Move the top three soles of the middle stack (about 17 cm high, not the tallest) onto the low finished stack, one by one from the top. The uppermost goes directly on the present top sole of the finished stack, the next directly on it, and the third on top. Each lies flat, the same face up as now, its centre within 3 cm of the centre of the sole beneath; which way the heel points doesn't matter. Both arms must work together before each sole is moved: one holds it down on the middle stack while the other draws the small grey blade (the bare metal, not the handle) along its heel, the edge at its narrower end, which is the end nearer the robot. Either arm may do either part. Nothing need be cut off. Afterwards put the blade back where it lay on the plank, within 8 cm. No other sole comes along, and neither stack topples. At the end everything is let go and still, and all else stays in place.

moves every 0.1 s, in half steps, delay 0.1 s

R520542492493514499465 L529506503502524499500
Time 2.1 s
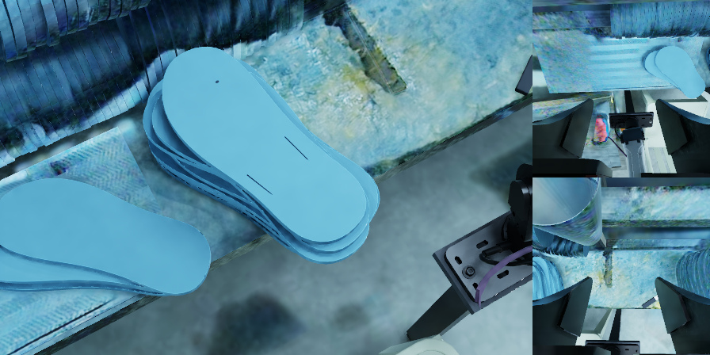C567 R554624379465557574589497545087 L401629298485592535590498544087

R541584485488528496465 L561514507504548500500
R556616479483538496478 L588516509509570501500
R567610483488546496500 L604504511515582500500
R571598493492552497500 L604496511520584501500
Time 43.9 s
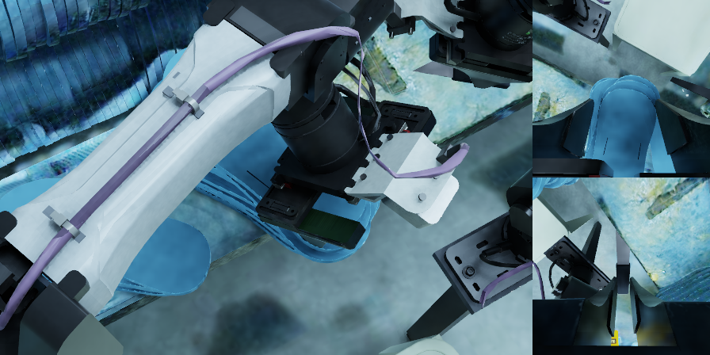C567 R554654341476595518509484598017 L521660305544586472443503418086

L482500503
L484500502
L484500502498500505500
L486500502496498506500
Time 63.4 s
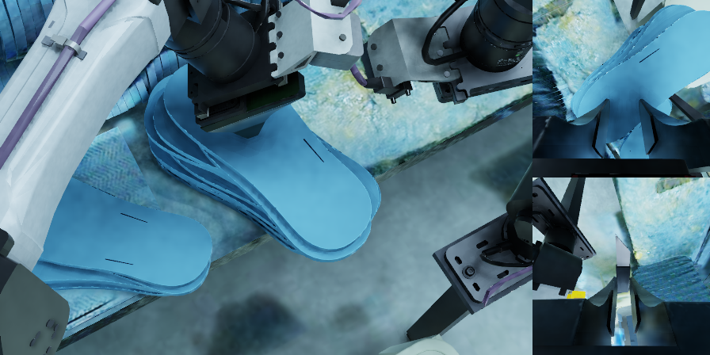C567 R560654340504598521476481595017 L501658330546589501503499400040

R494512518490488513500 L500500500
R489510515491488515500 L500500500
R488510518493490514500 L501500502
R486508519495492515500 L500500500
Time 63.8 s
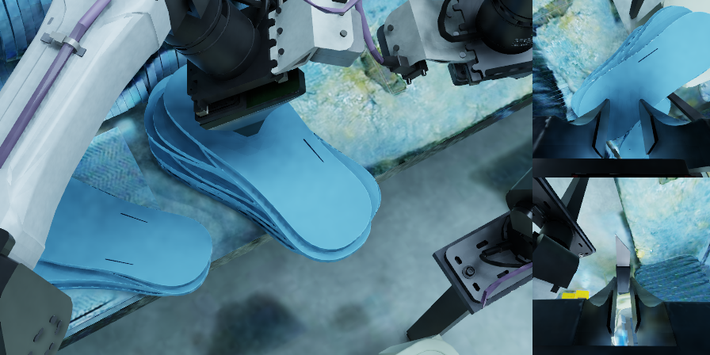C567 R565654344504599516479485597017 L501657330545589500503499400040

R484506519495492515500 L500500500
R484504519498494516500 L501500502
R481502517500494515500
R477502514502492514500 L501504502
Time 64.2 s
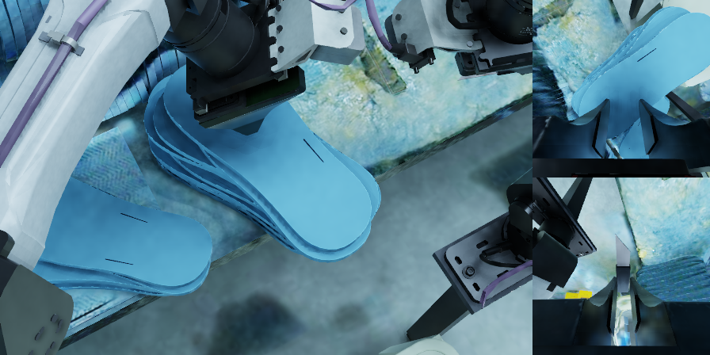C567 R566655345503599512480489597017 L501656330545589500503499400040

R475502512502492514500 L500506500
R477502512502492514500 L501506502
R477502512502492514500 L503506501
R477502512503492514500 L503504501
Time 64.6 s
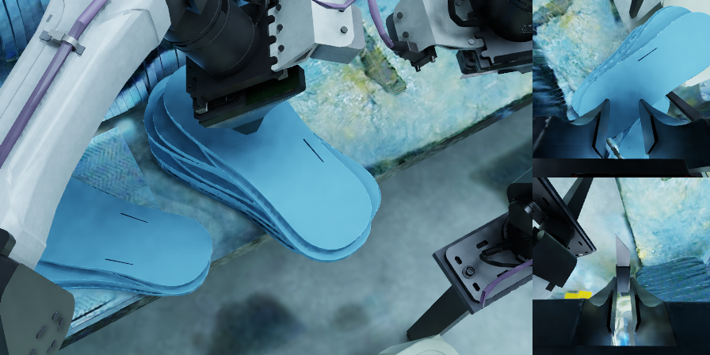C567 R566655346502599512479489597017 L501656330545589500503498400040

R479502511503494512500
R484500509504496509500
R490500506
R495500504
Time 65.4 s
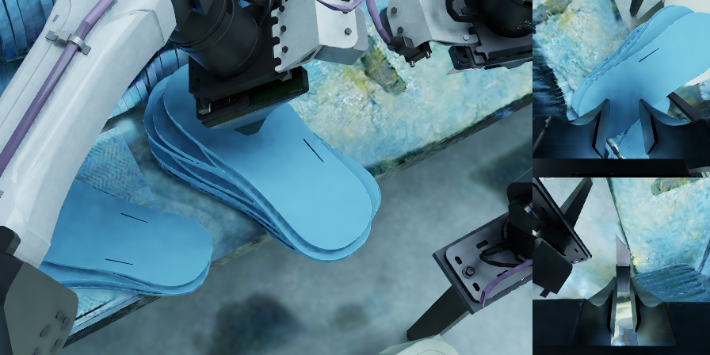C567 R563655347496599513477487596017 L501657330544590500504498400040

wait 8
L521500476501518497540
L542502455500534496540
L557504433500548494532
L563504422499556492508
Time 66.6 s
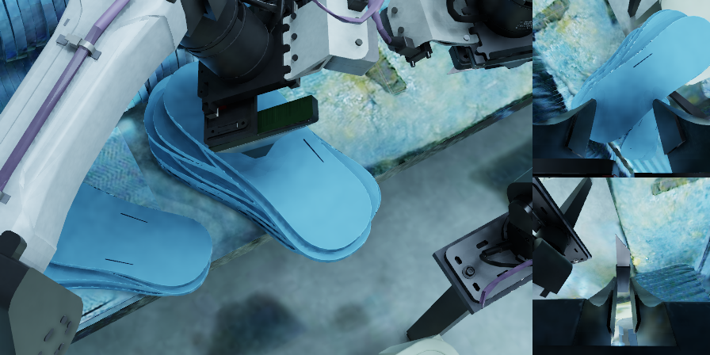C567 R563655347496599513477486596017 L504657327543590498496500400080

L561506417496558491505
L558506416495558489500
L556508414494558490500
L550510421494554490500
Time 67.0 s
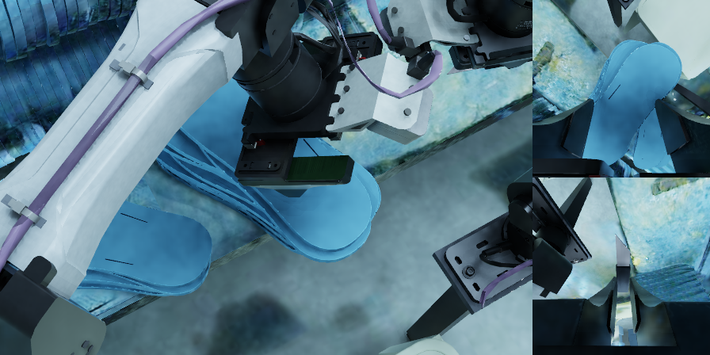C567 R563655347496599513477486596017 L515656317544589487469502405086

L537512437493544492500
L531514448493536492500
L526516457491530495500
L525512462493526494500
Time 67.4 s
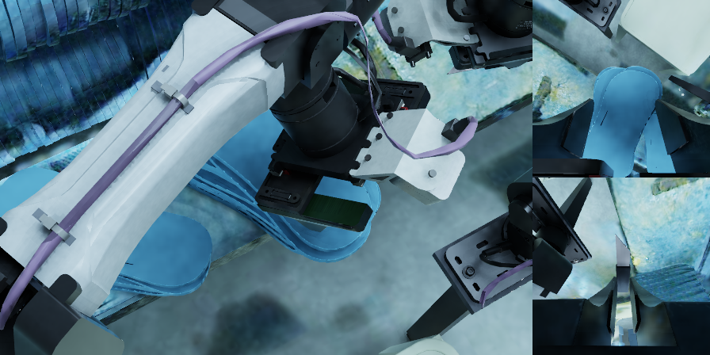C567 R563655347496599513477486596017 L520657308542588478450502413086

L519508468493520494500
L515508474493516494500
L512510478493512494500
L512516478491510495500
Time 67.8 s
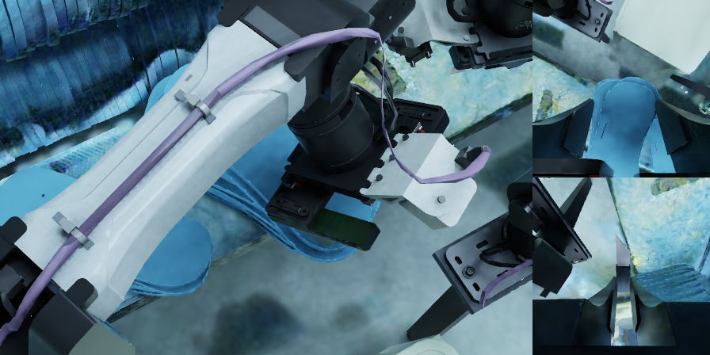C567 R563655347496599513477486596017 L523658305541588475443503418086

L511516478492510497500
L509522481492508497500
L510526483492506497500
L510530483490506497500
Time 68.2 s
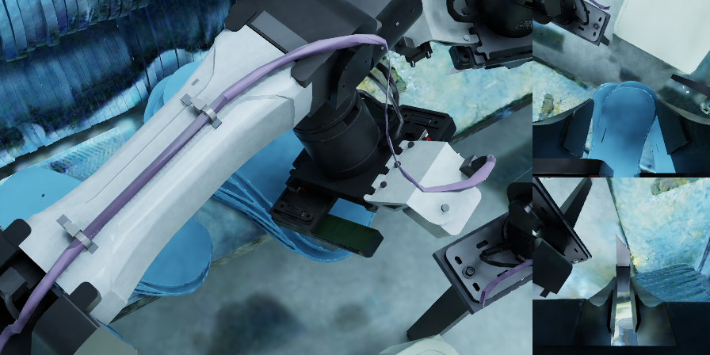C567 R563655347496599513477486596017 L524659303540587473441502419086

L510522487494504496500
L511516489494504496500
L509514490494504496500
L508512493496504495500
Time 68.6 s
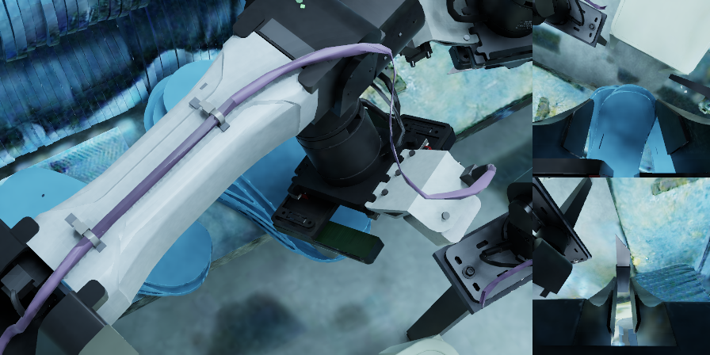C567 R563655347496599513477486596017 L524661303539587472441501420086

L508512493496502495500
L508512493496502495500
L506508493496502495500
L505500496498502494500
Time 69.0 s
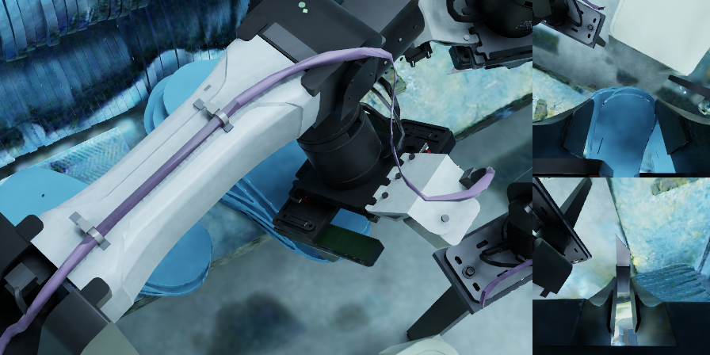C567 R563655347496599513477486596017 L525663302540587471441500420086

L503498497
hold
L497496499
L498494501
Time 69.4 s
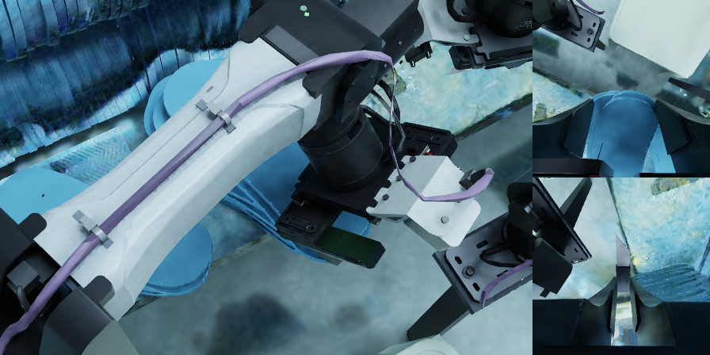C567 R563655347496599513477486596017 L525663301541586469440500420086

L498494501
L498494501
L498494501
L498494501
L498494501
L493494505
L487492510
L483492511
L479492513
L477492514
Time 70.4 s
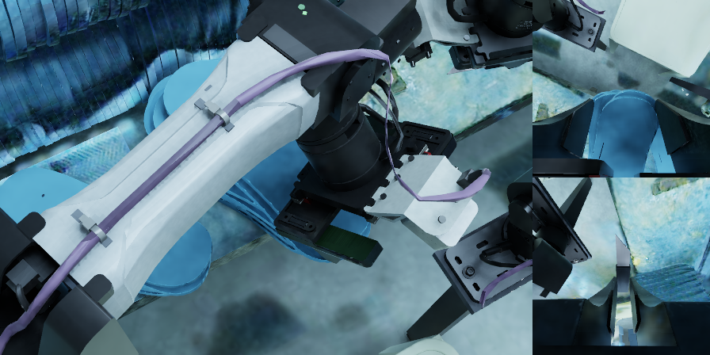C567 R563655347496599513477486596017 L525663302541586469439501421086

L477492512
L478492509
L478492509
L481492508
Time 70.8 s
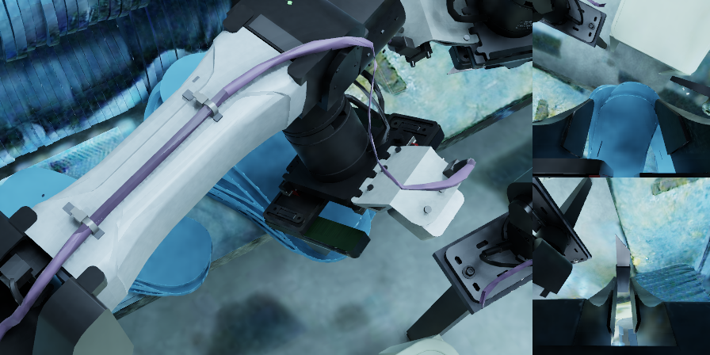C567 R563655347496599513477486596017 L523663304542586470439501421086

L486492503
L490492502
L491492499
L491492499
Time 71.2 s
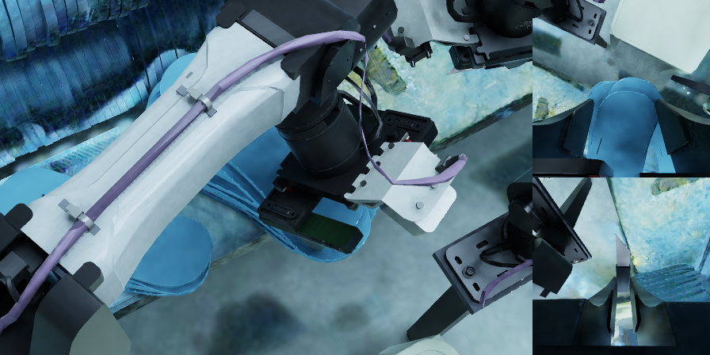C567 R563655347496599513477486596017 L522663305542586470439502421086

L492492501
L494492500
L496496502
hold
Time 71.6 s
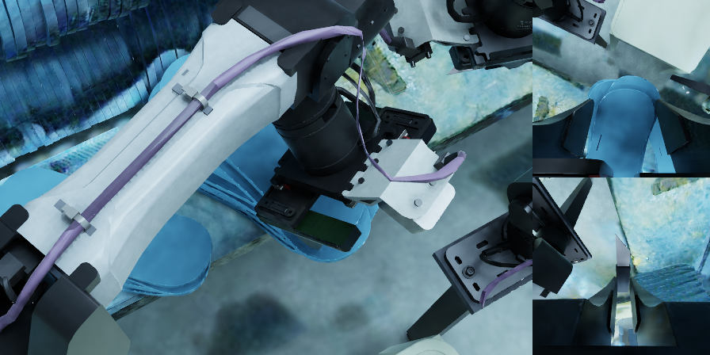C567 R563655347496599513477487596017 L521662305542586470439501421086

hold
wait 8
L496504506
L491504510499498503500
L491504510
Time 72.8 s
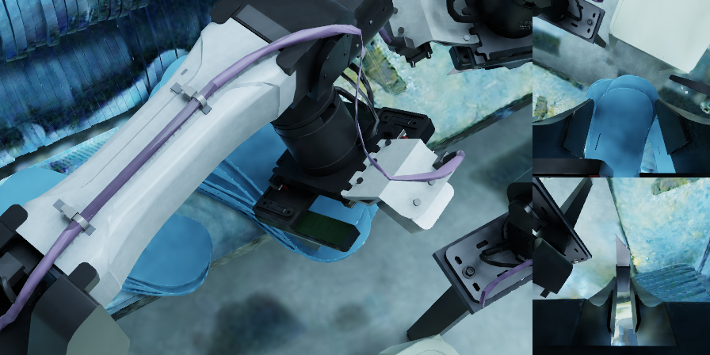C567 R563655347496599513477487596017 L521662305542586469440501420086

L489508511499496503500
L489514509
L490516506495498504500
L493516503
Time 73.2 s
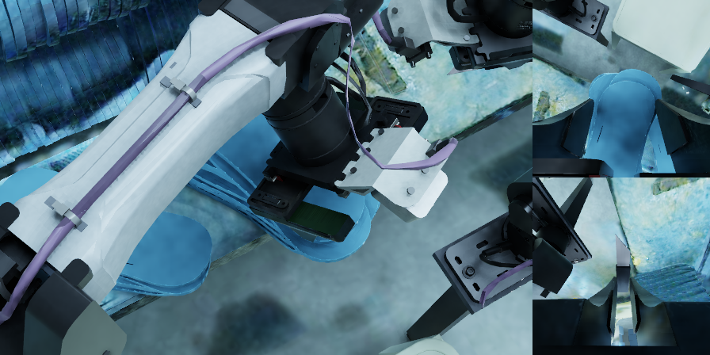C567 R563655347496599513477487596017 L520661307543586471441502419086

L496516500
L498514496
L499514498
L499512498
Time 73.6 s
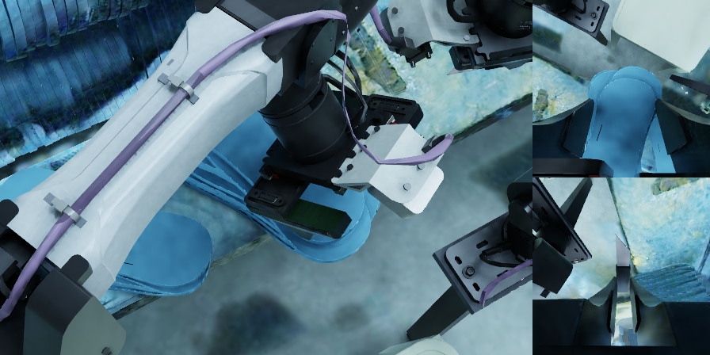C567 R563655347496599513477487596017 L519661307542586471442501419086

L499512498
L500508500
L503504501
L503504501
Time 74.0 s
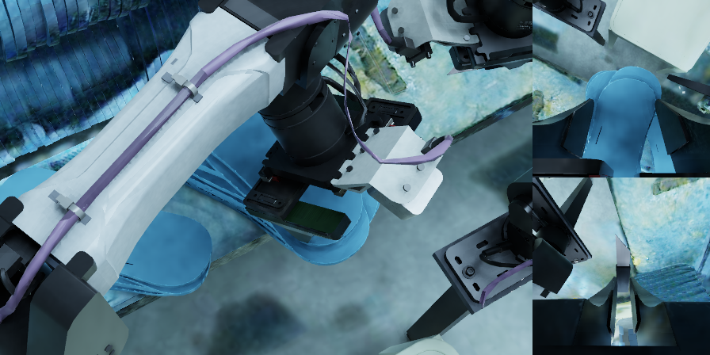C567 R563655347496599513477487596017 L518662307541586469442499419086

L503504501
L503504501
L501504502
L501504502
L501504502
L501504502
L501504502
L501504502
L500504500
L498504496
L498504496
hold
L501492502
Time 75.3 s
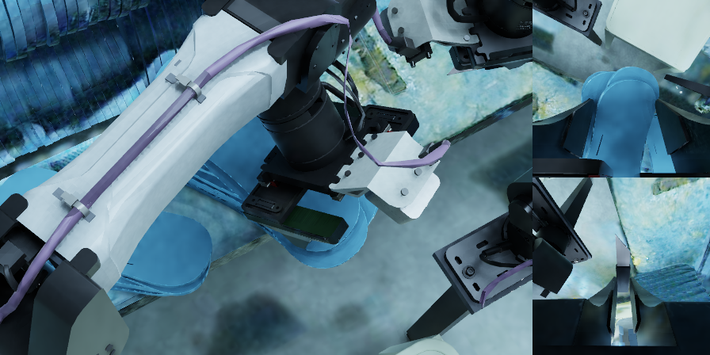C567 R563655347496599513477487596017 L518664306540586467441497419086

L502490504
L502490504
L500490504
L502490504
L501490502
L501492502
L500492504
L499492503
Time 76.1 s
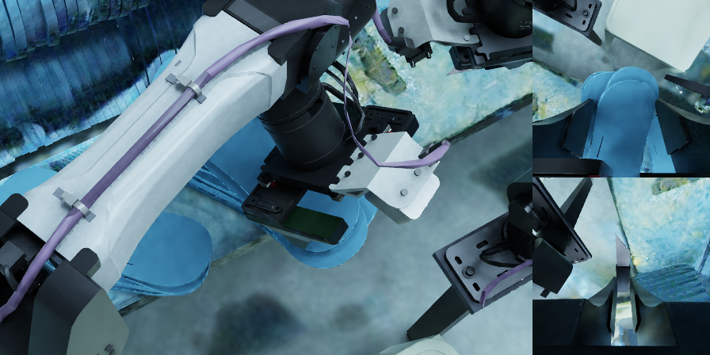C567 R563655347496599513477487596017 L518664306540586467441497419086

L501492502
L501492502
L499494503
L498496501
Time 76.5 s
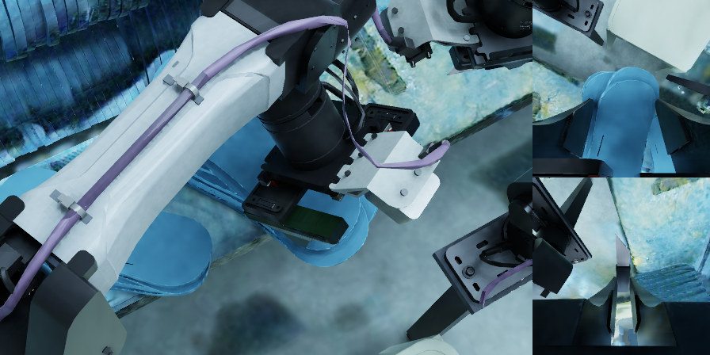C567 R563655347496599513477487596017 L518663306541586468441498419086

L497496499
L497496499
hold
hold
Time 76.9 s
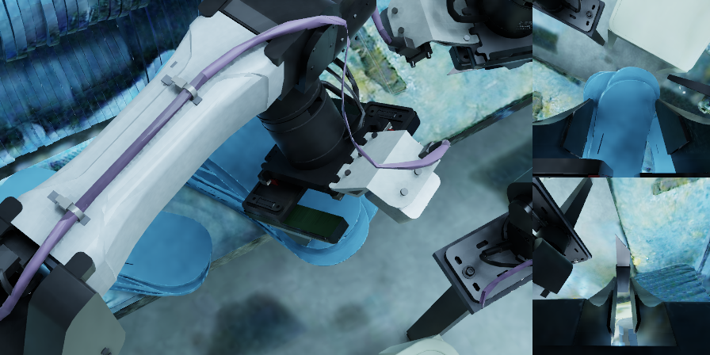C567 R563655347496599513477487596017 L518663306541586469441499419086

hold
hold
L500496500
L501492502
L502486504
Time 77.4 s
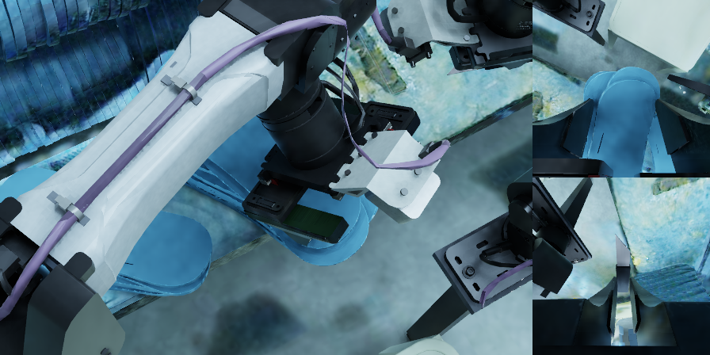C567 R563655347496599513477487596017 L518663306542586469441499419086

L502484504
L502488495
L503492486493500503500
L507500475489500505500
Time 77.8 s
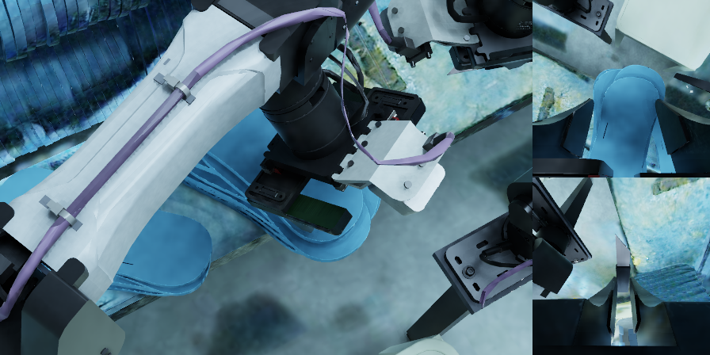C567 R563655347496599513477487596017 L519660309543586474441505419086

L509504470489498505500
L515506468489498505500
L512506471489498505500
L508510477490498502500
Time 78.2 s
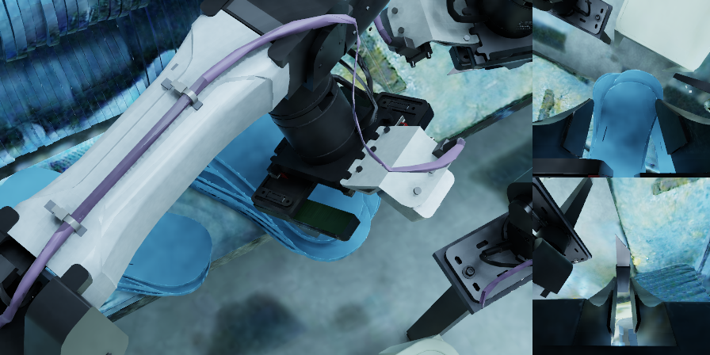C567 R563655347496599513477487596017 L521660307542587473441504419086

L505516481490498502500
L504516483490498502500
L504512483492498501500
L505510485494500500500
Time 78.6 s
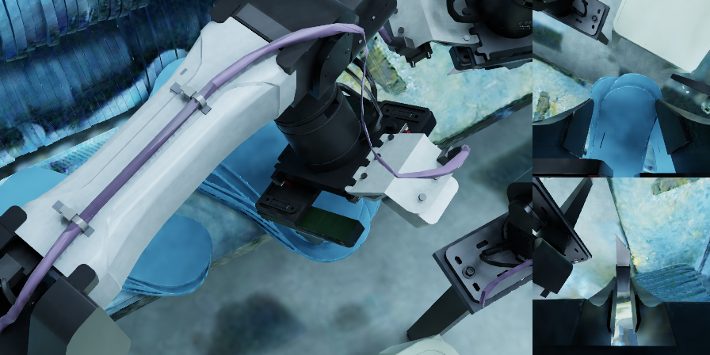C567 R563655347496599513477487596017 L521662306541587472442502419086

L505510485494500500500
L505508487494500500500
L505506487494500500500
L505506487494500500500
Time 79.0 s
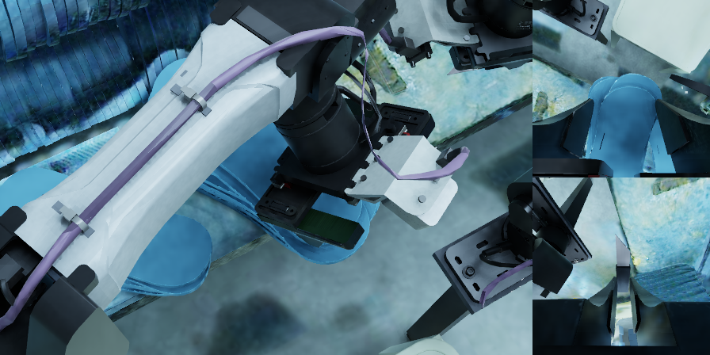C567 R563655347496599513477487596017 L521662306541587472442501419086

L505506485494500500500
L505506487494500500500
L505506487
L504502490
L503502492
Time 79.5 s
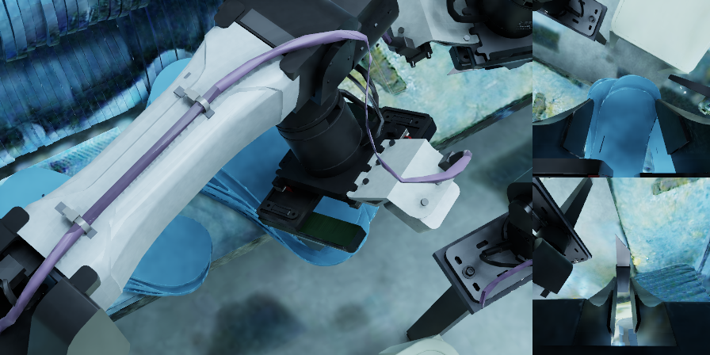C567 R563655347496599513477487596017 L521663305541587471442500419086

L502500495
L503500497
L503500497
L504498498
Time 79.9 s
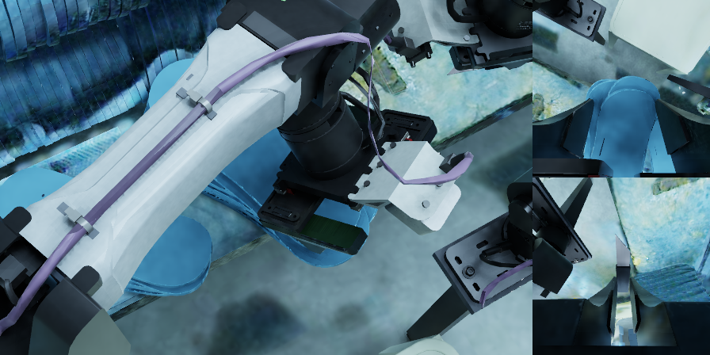C567 R563655347496599513477487596017 L521663304540587471442499418086

hold
hold
hold
hold
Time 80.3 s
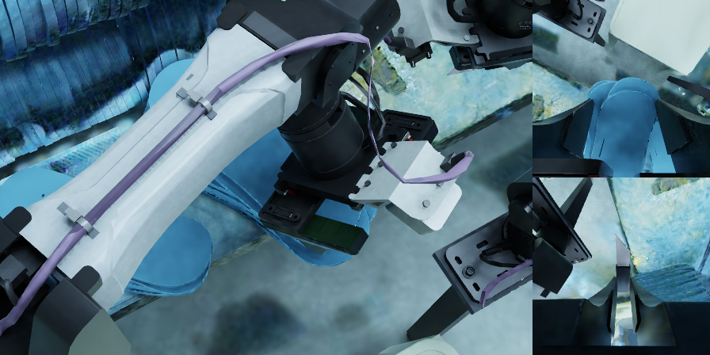C567 R563655347496599513477487596017 L522663304541586470442499418086

hold
L499494503
L500488504
L502482504
L501476502
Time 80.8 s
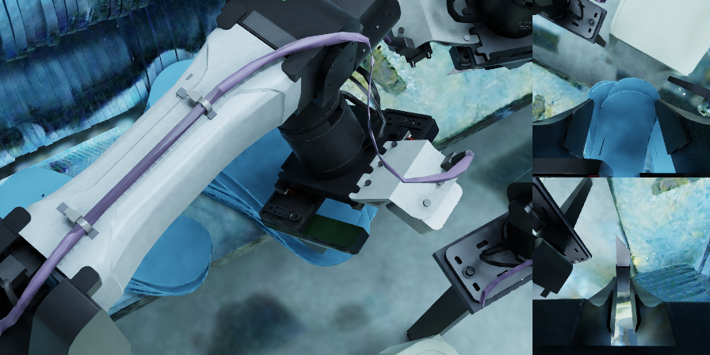C567 R563655347496599513477487596017 L522662305542586471442501418086

L501486491496504502500
L501496482493508505500
L504508477492510507500
L504514479494510507500
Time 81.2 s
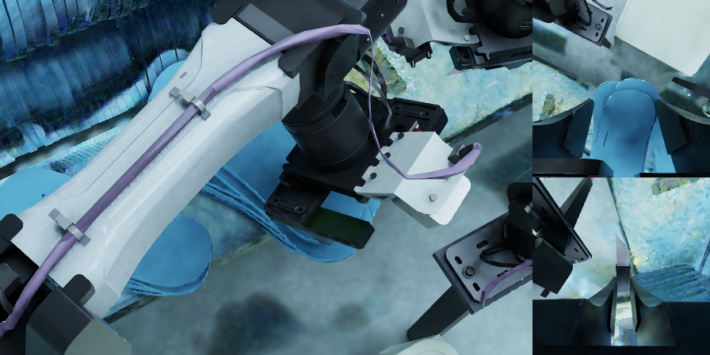C567 R563655347496599513477487596017 L524658305544586472441504419086

L501520482494508507500
L497526488494506507500
L493532492494504507500
L491534495494502507500
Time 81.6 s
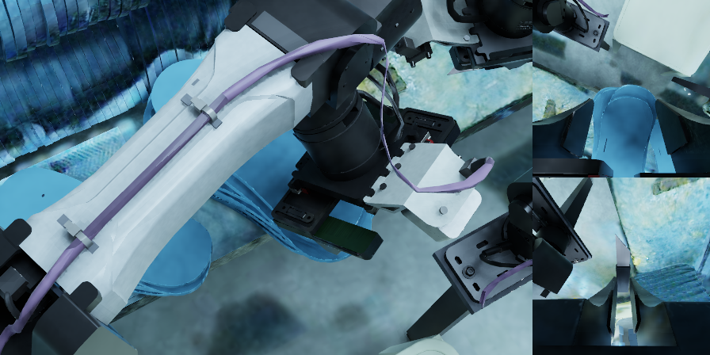C567 R563655347496599513477487596017 L525659302542586471439503421086

L495530498495502504500
L499518503
L499512503
L498510501
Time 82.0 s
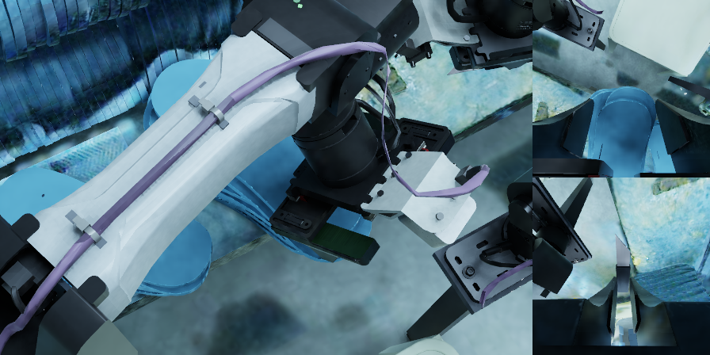C567 R563655347496599513477487596017 L524661302541586469439500421086

L496510502
L496510502
L496510502
L496510500
L497510499
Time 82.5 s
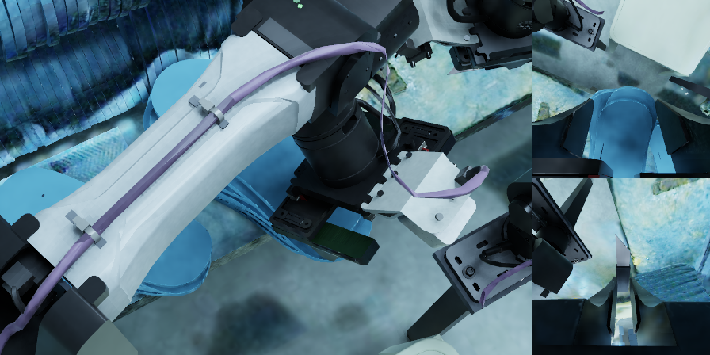C567 R563655347496599513477487596017 L524661302541586469438501421086

L497510499
L498506501
L498506501
L499504498
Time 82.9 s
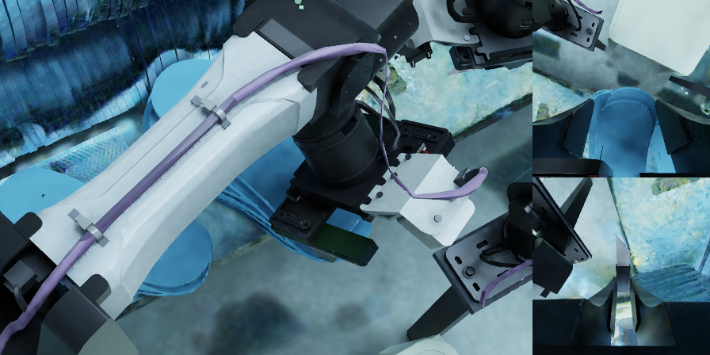C567 R563655347496599513477487596017 L524662302540586468438500422086

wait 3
L492498506500498500500
L486498514500494500500
L486498512
L483498516500494500500
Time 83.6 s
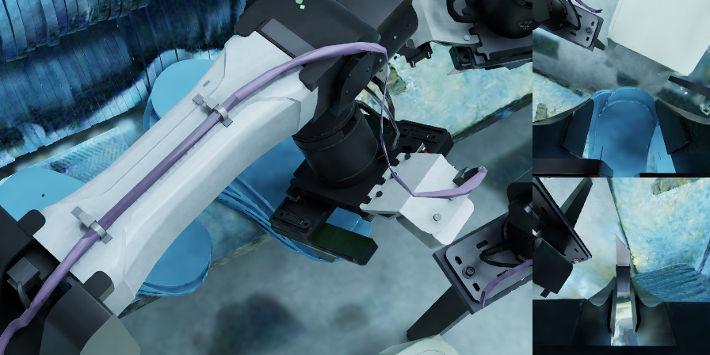C567 R563655347496599513477487596017 L524663302540586468438500421086

L482498514500494500500
L482498514500494500500
L482498514500494500500
L482496514500494500500
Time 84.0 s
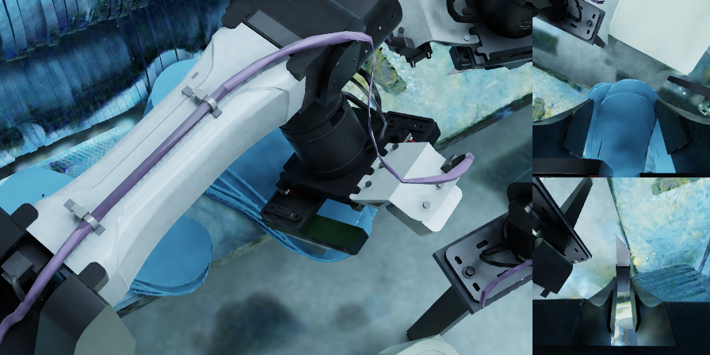C567 R563655347496599513477487596017 L522663304541586469441499419086

L482494514500494500500
L485494511
L487494505
L492494501
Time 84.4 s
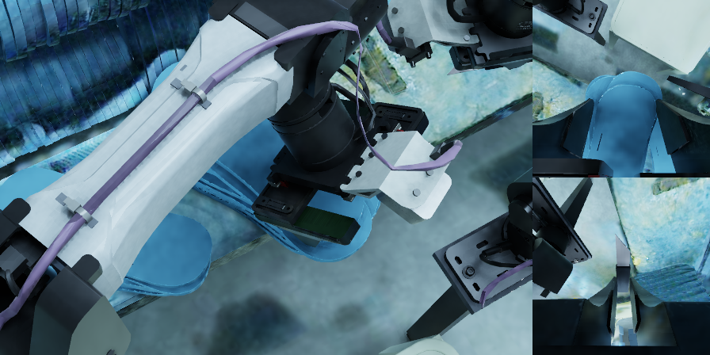C567 R563655347496599513477487596017 L520663306542586470443499418086

L494494500
L494494500
L494494500
L494494500
L496494500
L497494499
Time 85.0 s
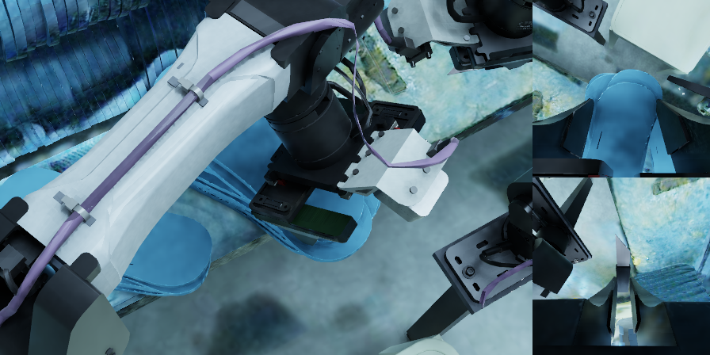C567 R563655347496599513477487596017 L520663307542586470443499418086

L499494498
L499494498
L500494500
L500496500
L500494500
L500494500
L500496500
L500496500
L500496500
L500496500
L500496500502498499473
